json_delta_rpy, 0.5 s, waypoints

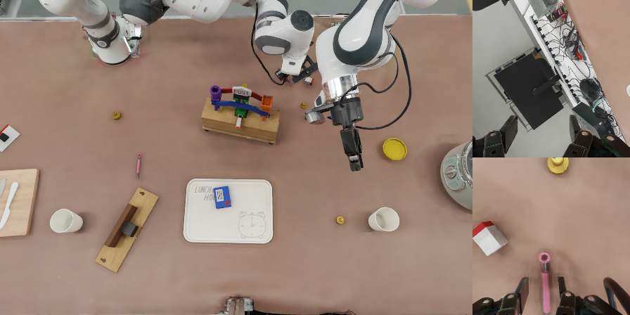R 142 204 23, -14 3 -99, 54 -83 -11, 34. L 622 314 326, 94 19 -29, -35 45 -82, 60. Camera 852 20 1050, -33 -2 -94, -1 100 -2

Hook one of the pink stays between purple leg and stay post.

{"right": {"position": {"x": 1.4, "y": 0.1, "z": -7.6}, "rotation": {"roll": -0.2, "pitch": -0.2, "yaw": 0.1}, "grip": 0.42}, "left": {"position": {"x": -0.3, "y": 0.0, "z": 0.0}, "rotation": {"roll": 0.6, "pitch": 0.0, "yaw": -0.2}}}
